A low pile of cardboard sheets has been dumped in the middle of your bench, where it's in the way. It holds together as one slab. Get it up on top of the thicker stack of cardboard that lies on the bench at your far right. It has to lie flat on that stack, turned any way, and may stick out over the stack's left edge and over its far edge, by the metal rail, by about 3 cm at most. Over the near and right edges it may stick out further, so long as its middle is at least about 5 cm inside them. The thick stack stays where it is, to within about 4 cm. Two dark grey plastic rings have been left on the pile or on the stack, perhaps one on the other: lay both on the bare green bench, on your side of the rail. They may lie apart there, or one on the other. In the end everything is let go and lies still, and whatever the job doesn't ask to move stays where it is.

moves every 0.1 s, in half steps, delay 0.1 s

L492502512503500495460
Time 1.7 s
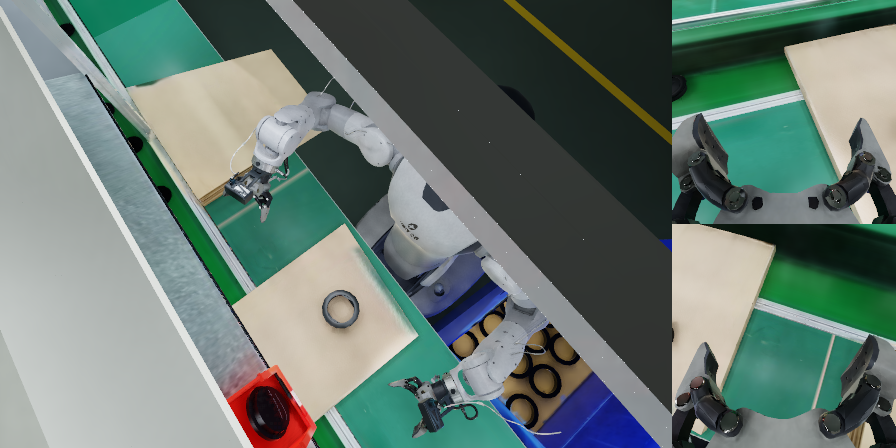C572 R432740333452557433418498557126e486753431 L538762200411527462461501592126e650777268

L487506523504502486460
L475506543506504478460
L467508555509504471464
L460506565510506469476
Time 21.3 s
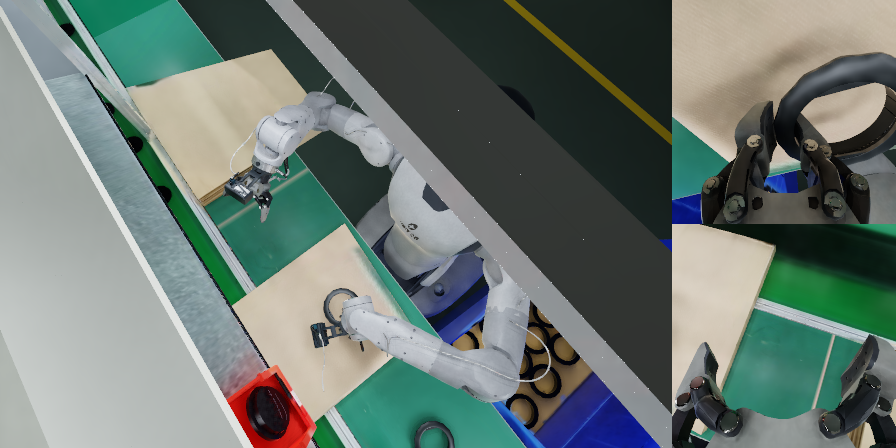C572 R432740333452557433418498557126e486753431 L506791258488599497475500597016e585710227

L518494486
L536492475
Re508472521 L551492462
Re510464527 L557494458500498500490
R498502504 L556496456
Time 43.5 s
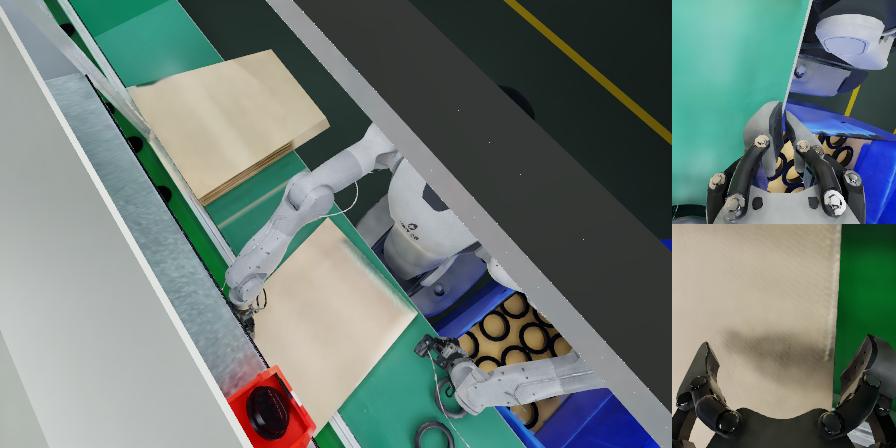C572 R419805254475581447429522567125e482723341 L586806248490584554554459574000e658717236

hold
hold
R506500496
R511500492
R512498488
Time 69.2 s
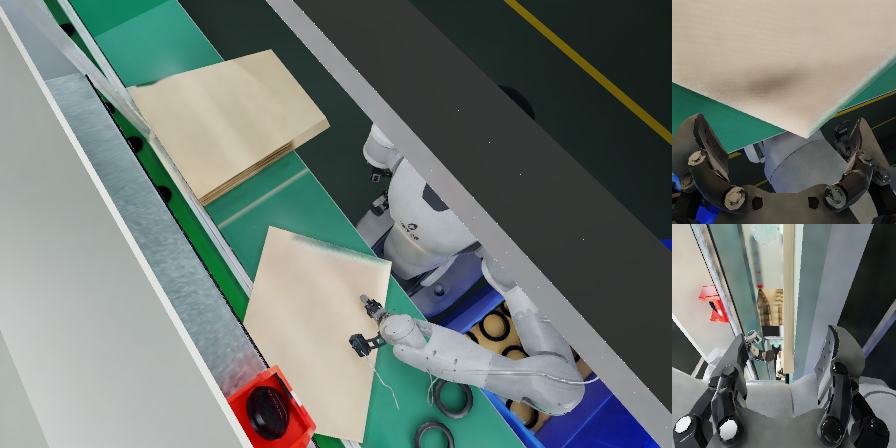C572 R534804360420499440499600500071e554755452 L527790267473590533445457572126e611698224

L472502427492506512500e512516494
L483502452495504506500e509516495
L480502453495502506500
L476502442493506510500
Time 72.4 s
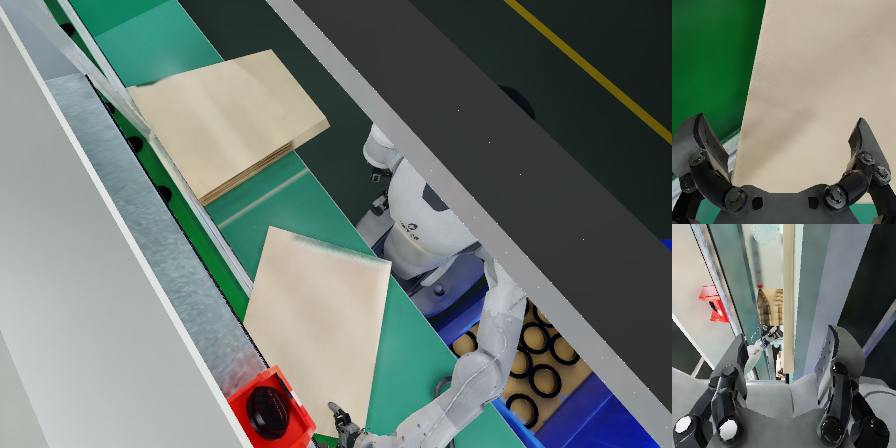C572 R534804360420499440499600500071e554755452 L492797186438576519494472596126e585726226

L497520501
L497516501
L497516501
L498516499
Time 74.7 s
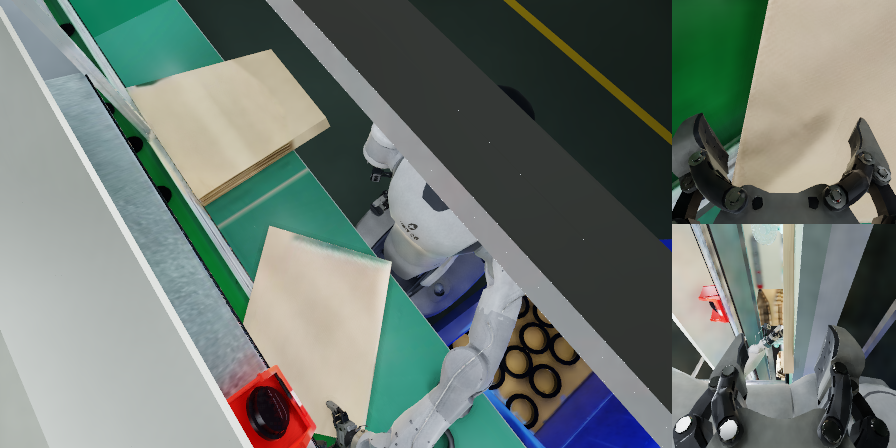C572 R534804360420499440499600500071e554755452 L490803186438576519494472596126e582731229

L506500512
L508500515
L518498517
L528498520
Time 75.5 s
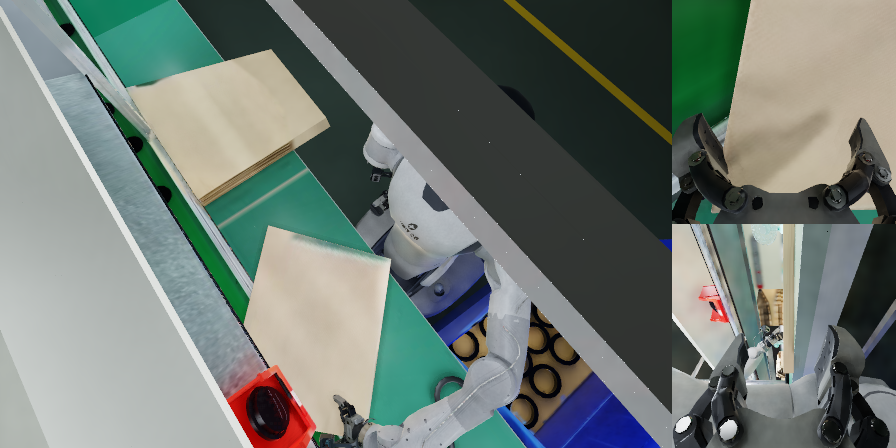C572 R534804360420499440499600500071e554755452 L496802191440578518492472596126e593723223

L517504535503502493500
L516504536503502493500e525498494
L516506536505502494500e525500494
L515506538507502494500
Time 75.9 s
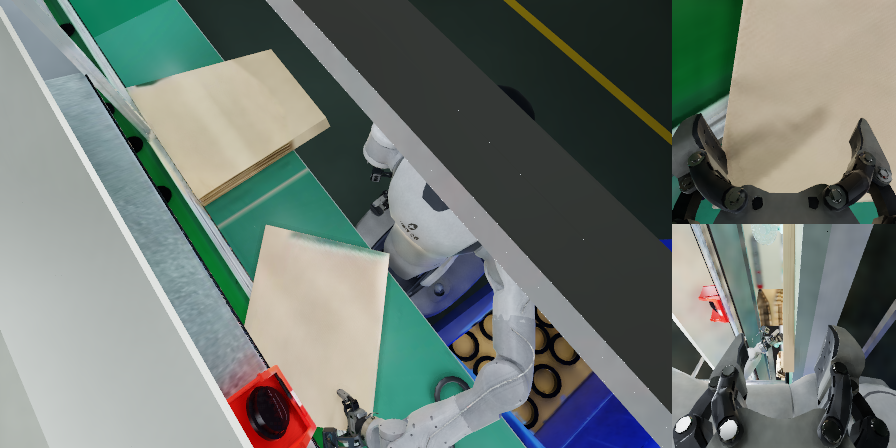C572 R534804360420499440499600500071e554755452 L500802195443580518490472595127e598721222

L517506539505502494500
L517504539505502494500
L515504538505502494500
L516504536505502494500
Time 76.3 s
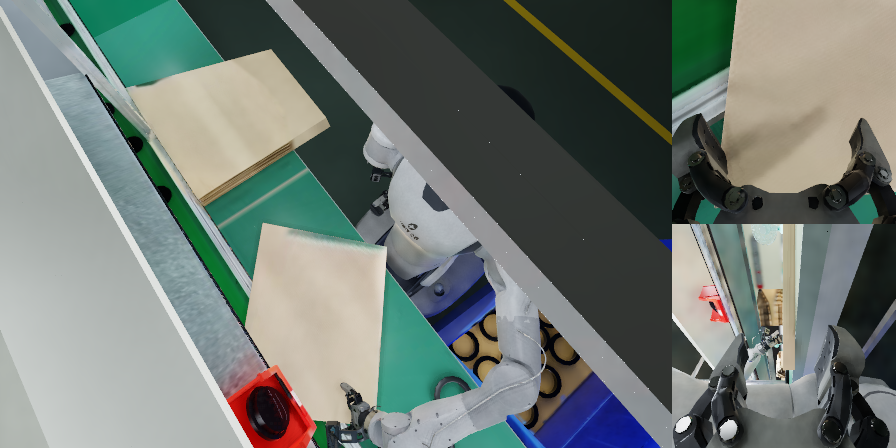C572 R534804360420499440499600500071e554755452 L503802199446582519488470595127e602719221

L516504536505502494500
L514502535503502493500
L514500535503502493500
L514500535504502495500
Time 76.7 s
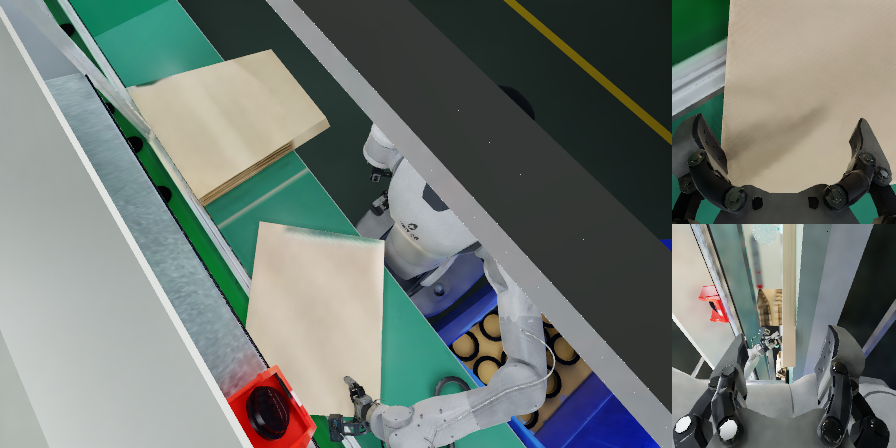C572 R534804360420499440499600500071e554755452 L506802204450584520486469594127e605718221

L514500535504502495500
L514500535505502494500
L514500535505502494500
L515500534504502495500e516506499
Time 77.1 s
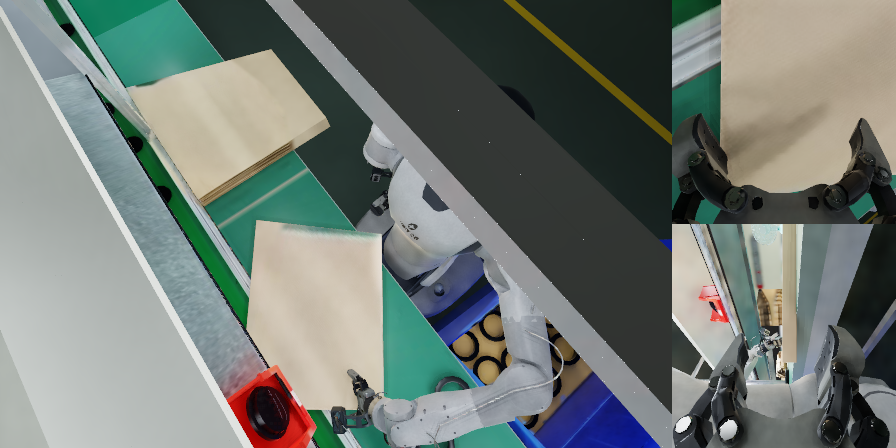C572 R534804360420499440499600500071e554755452 L509802209453586521484468593127e608716221

L515502534504502495500e518506500
L512500535504500495500
L513502537505500494500
L515500538505502494500
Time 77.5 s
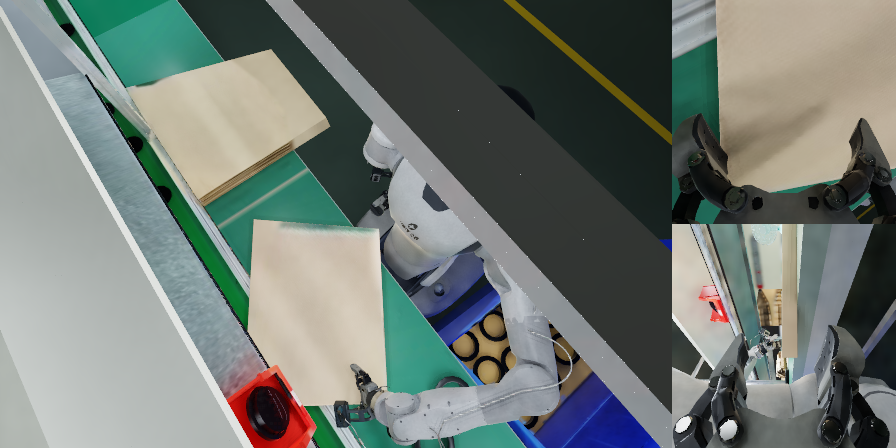C572 R534804360420499440499600500071e554755452 L512802214456587522482467593127e611716221

L516500536505502494500
L520500534505502494500
L518500533503500495500
L517500535503500495500
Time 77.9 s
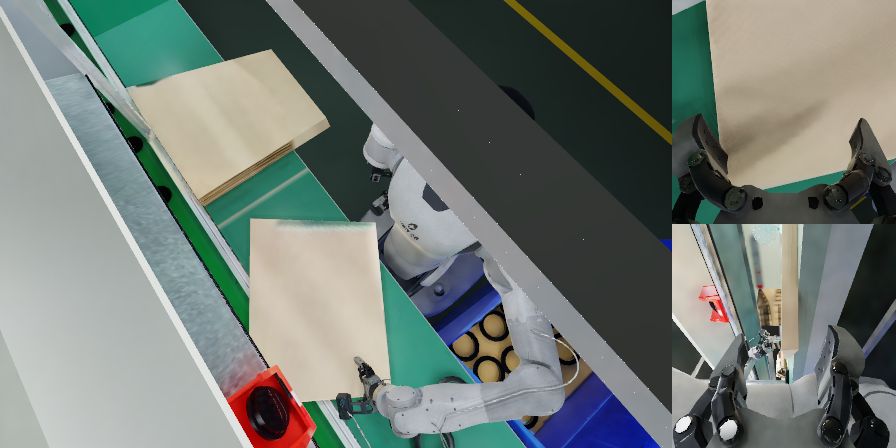C572 R534804360420499440499600500071e554755452 L516802219459588524480466592127e613716221

L516502536505502494500
L516504536506502492500
L518506537506502492500
L519506540506502492500e511508501
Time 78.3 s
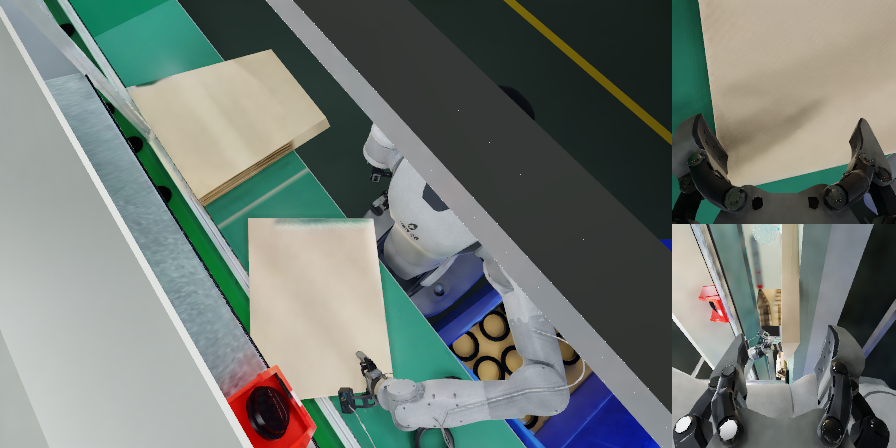C572 R534804360420499440499600500071e554755452 L518801223462589524478466592127e614715221

L521506541506502492500e512510499
L521508541505502494500
L521508541506502492500
L522510542507502490500
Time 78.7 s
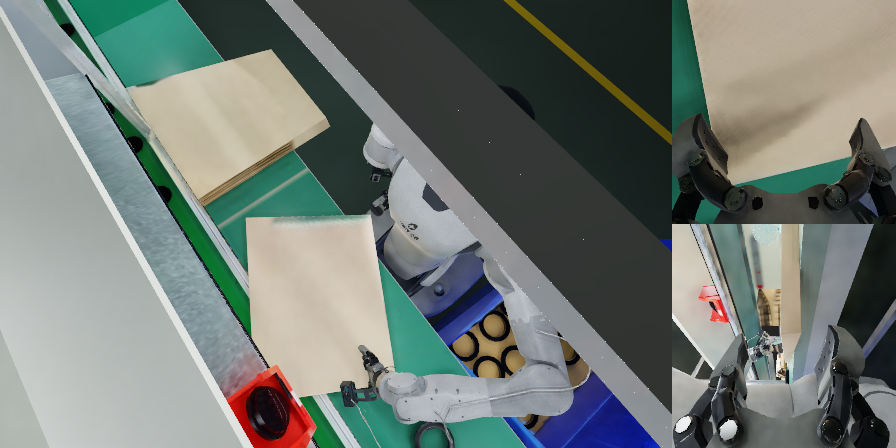C572 R534804360420499440499600500071e554755452 L520801228465590525477466591127e616715221

L523510544507502490500
L524510547507502490500
L526510548507502490500
L500500500500500500500
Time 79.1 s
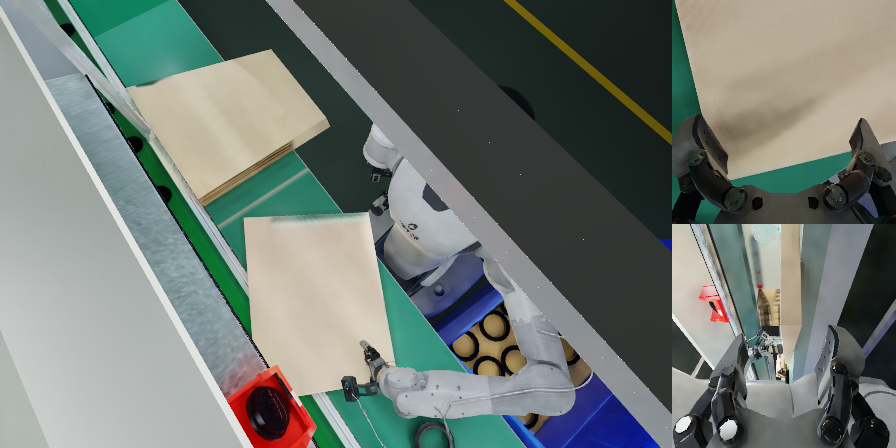C572 R534804360420499440499600500071e554755452 L522800231467591525474466590127e617715221

L500500500500500500500
L493504486
L494504488
L499502497
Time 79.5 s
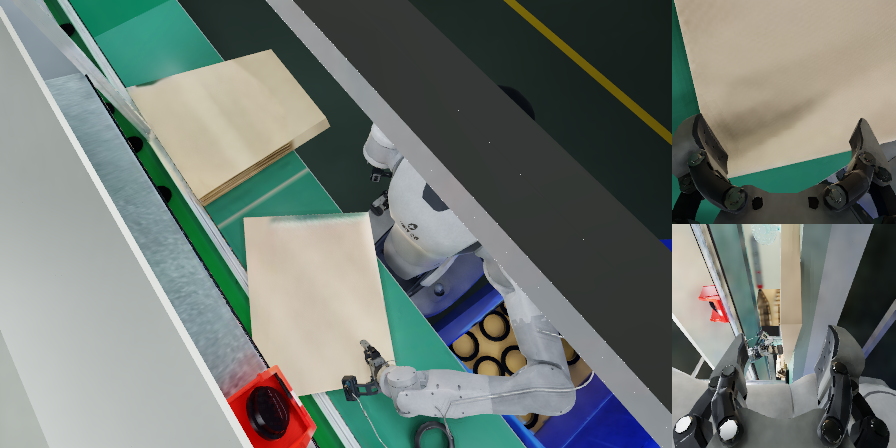C572 R534804360420499440499600500071e554755452 L522800231467591525473466590127e617715221

hold
hold
L502488490502500501500
L504472478505500504500
L487468452507498514460
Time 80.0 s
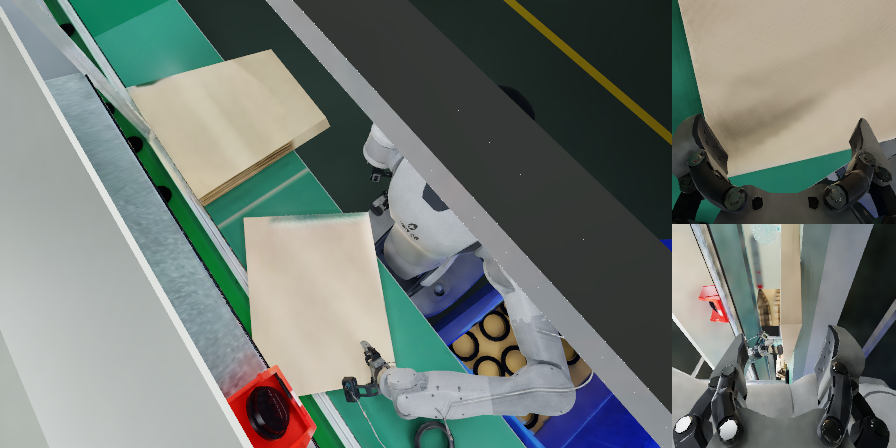C572 R534804360420499440499600500071e554755452 L523799230467591526474465590127e617715221

L472474438508498519460
L475486446507496514460
L468502450509496513460
L457510451511500519460
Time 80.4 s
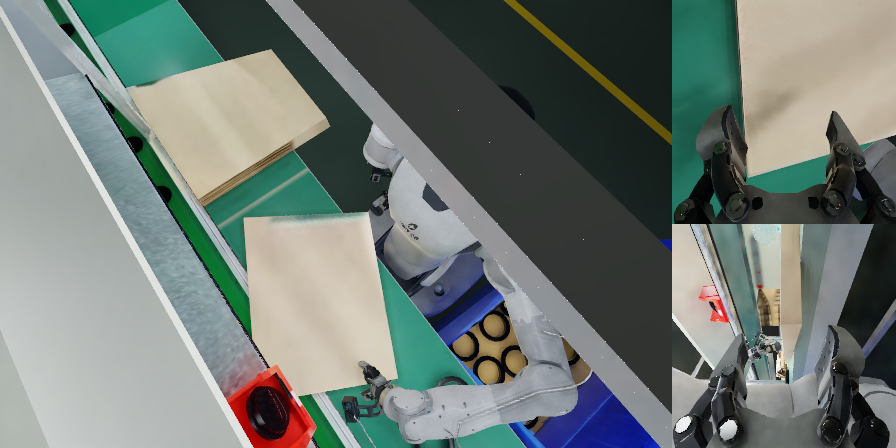C572 R534804360420499440499600500071e554755452 L518794220457585531478457587078e617716221

L456518444509498518460
L456518444509496518460e457546502
L453518445511496519460e449552505
L455520446511496519473
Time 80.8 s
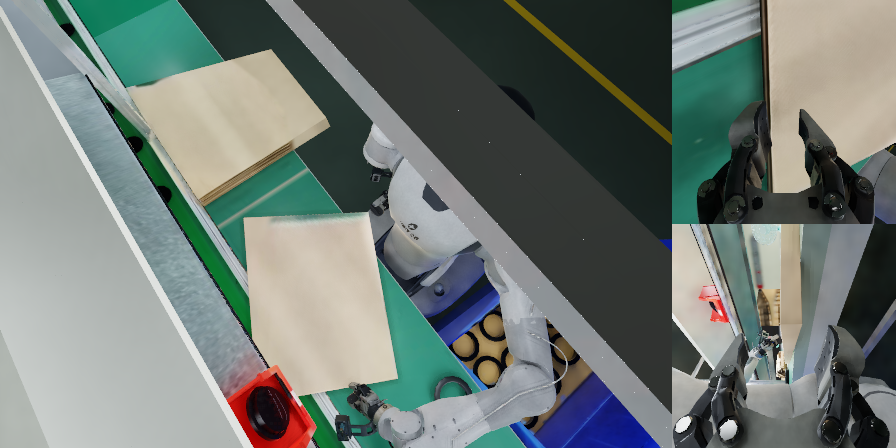C572 R534804360420499440499600500071e554755452 L509796209446576537484448584019e609722221

L455534459508498515490
L454548471508498511500
L463556494506498505500
L474554508
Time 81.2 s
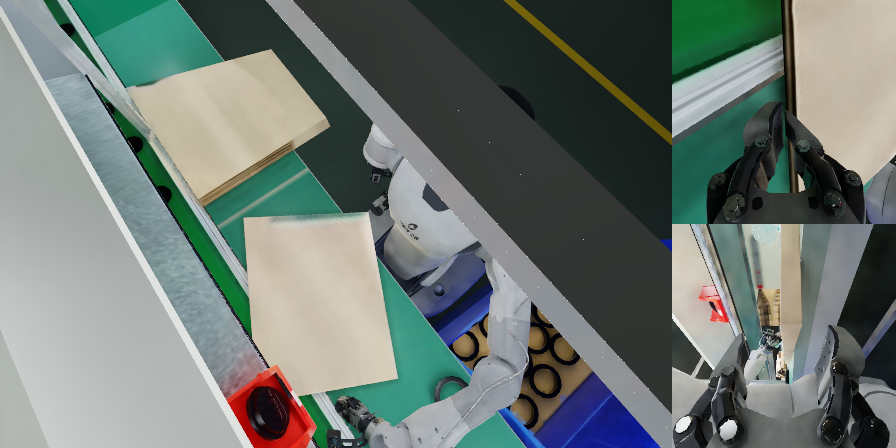C572 R534804360420499440499600500070e554755452 L499803203438567541489441580000e597732223

L487532514
L494512517
L502504519
L507504523
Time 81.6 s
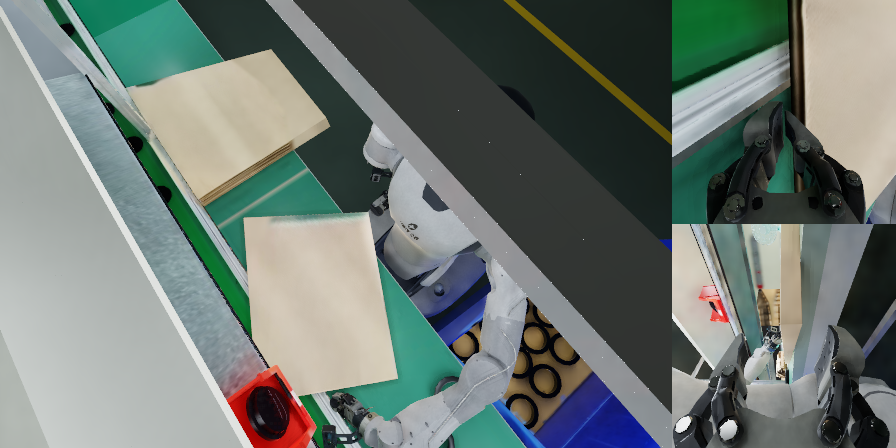C572 R534804360420499440499600500070e554755452 L496807205437566541489441580000e593735225

L516502527503502495500
L523500531505502494500
L526500530507500494500e537502493
L524500529507500494500e534504494
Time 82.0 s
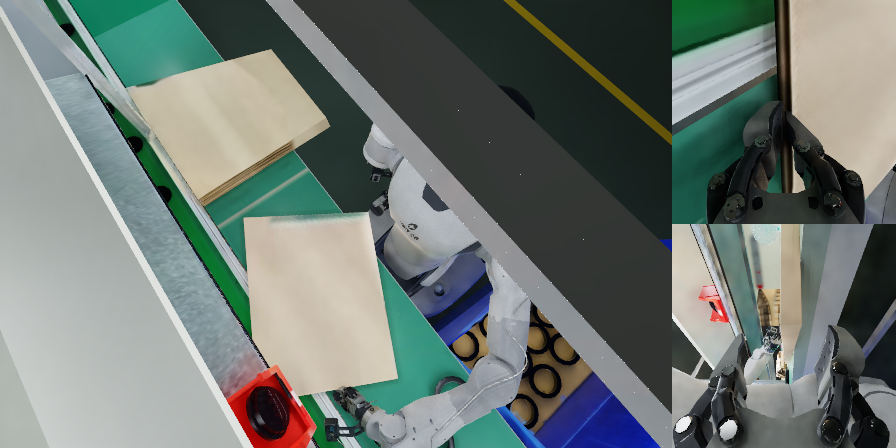C572 R534804360420499440499600500070e554755452 L499807210439567542487439579000e598733223

L522500537509502495500
L522502542507504494500
L522502542507504494500
L522502542507504494500
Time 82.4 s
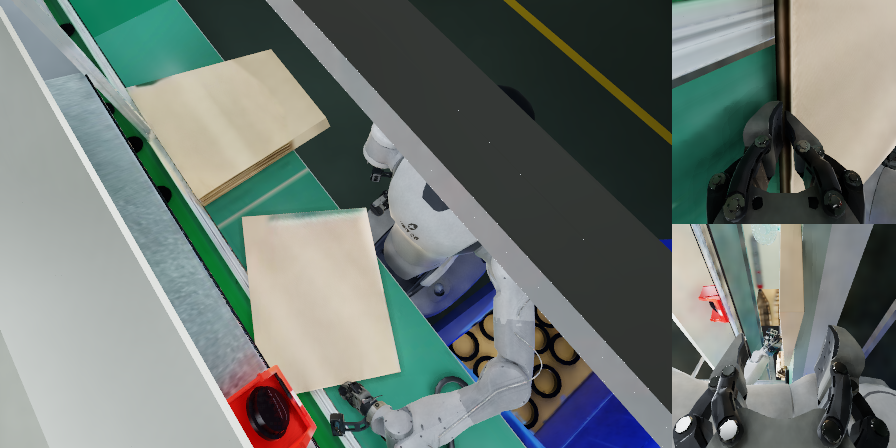C572 R534804360420499440499600500070e554755452 L504807214441568544484437576000e604733222

L521502541509504495500
L521502541509502495500
L521502541507502494500
L522502542507504494500
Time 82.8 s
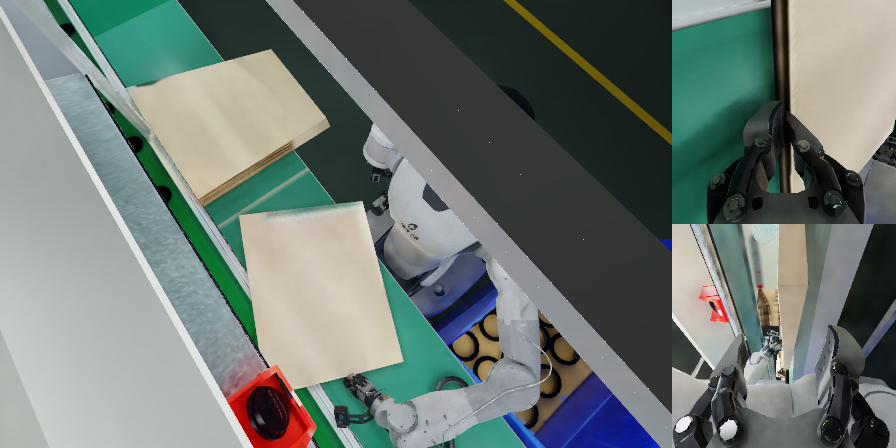C572 R534804360420499440499600500070e554755452 L508807220443568547482434573000e609732221

L522502542507504494500
L522502542507502494500
L522502543509502495500e523508502
L520502543509504495500e522508501
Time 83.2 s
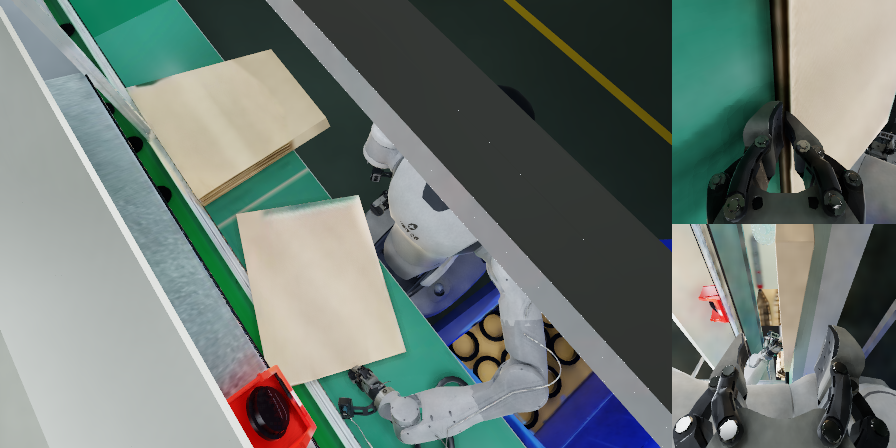C572 R534804360420499440499600500070e554755452 L512807226446568550480432570000e613731221

L521500541506502496500
L521500541
L520500543504502497500
L520502543504502495500
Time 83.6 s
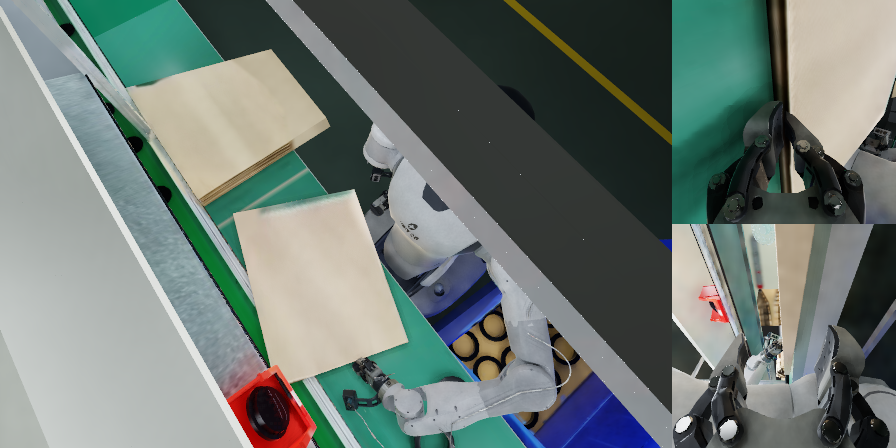C572 R534804360420499440499600500070e554755452 L516807232447568551478431569000e618731221

L520502543
L522502543504502497500
L522502543504502495500
L522502543504502495500
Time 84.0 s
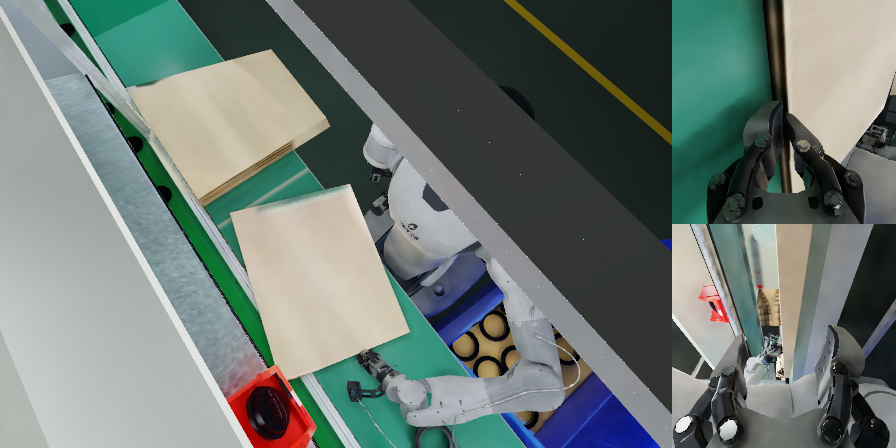C572 R534804360420499440499600500070e554755452 L519806238448568552476430568000e622730222

L520502543
L522502543504502497500
L514502531
L512504530504504497500
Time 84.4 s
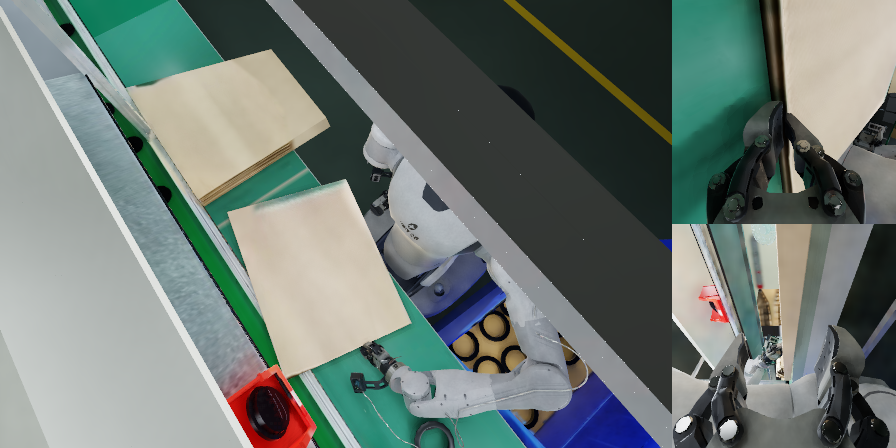C572 R534804360420499440499600500070e554755452 L522806244449568552475430567000e625729222

L514504531504502495500
L515504534
L511502523
L509504522e507510503
